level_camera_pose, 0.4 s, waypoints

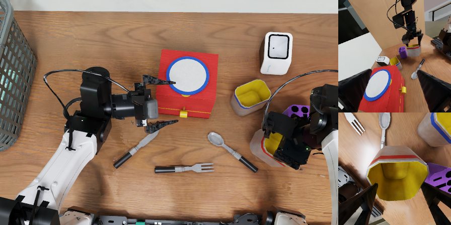R 301 750 183, -12 99 9, 49 -2 87, 83. L 0 640 266, 98 15 14, 7 41 -91, 91. Camera 893, -1 94 35, 100 1 0
R575687296488599509549498587083 L500660316598515514507541409091

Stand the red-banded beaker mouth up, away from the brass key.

R591701291515598487560501580043 L499661315598515513506541409091
